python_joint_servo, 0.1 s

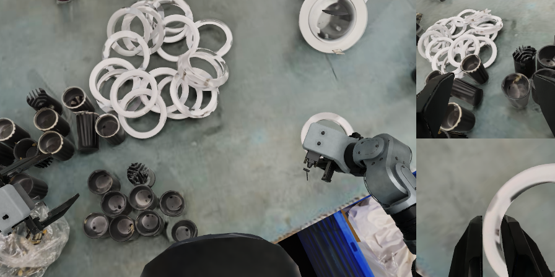R joints -22 -56 14 -11 1 45 62, 249 -216 45, 22 32 -92, 85 -52 2, 14. L joints 2 51 37 -5 -21 1 -83, 234 244 171, 53 -72 -44, -85 -43 -32, 73. Camera 115 16 738, 27 -3 -96, -10 -99 0
right.servo_j([-0.392, -0.970, 0.249, -0.199, 0.024, 0.792, 1.089])
right.gripper.move(0.014)
left.servo_j([0.027, 0.893, 0.648, -0.081, -0.375, 0.010, -1.443])
left.gripper.move(0.073)

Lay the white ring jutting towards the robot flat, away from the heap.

right.servo_j([-0.385, -0.938, 0.285, -0.081, -0.012, 0.708, 1.058])
right.gripper.move(0.000)
left.servo_j([-0.032, 1.017, 0.502, 0.039, -0.389, -0.178, -1.480])
left.gripper.move(0.067)
